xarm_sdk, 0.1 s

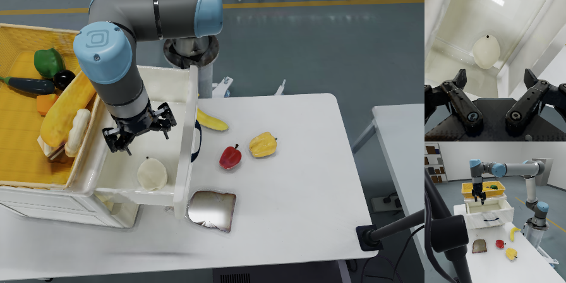R 604 226 346, -2 2 -100, -78 62 3, 86. Camera 832 501 967, -42 -21 -88, -43 90 0
arm.set_servo_cartesian([604.2, 225.8, 346.4, 178.5, 0.1, -128.5])
arm.set_gripper_position(834)

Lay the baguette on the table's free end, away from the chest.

arm.set_servo_cartesian([588.0, 204.2, 411.2, 175.9, 0.9, -138.4])
arm.set_gripper_position(828)
